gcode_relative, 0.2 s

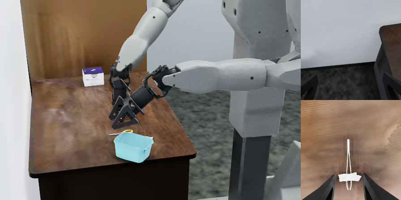R 527 -177 22, 0 0 -100, 7 100 0, 37. L 598 290 240, 79 8 -61, -1 -99 -15, 89. Base. Camera 713 1591 883, -16 -90 -40, -98 18 0

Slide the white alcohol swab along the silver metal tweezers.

T1 G91 G1 X0.5 Y0.7 Z-0.1 A0.0 B0.0 C0.0 S21.8
